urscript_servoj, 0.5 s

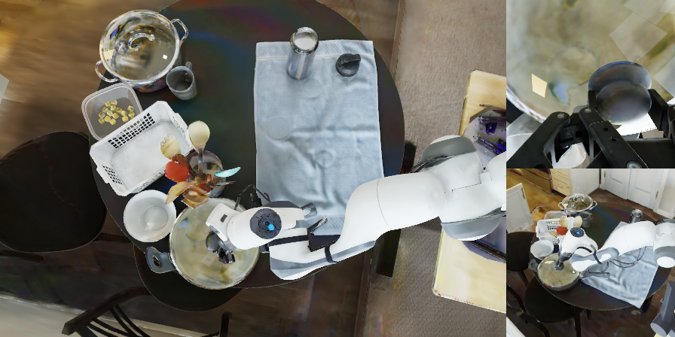R joints 29 73 -5 -54 8 152 -3, 781 388 123, 36 18 -91, -44 90 0, 51. Camera 667 400 1383, 5 -19 -98, -97 -26 0
servoj([0.5114, 1.2730, -0.0855, -0.9461, 0.1397, 2.6459, -0.0523])
rq_move(109)

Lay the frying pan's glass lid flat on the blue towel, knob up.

servoj([0.5746, 0.8337, -0.1014, -1.5831, 0.1475, 2.8825, -0.0220])
rq_move(224)
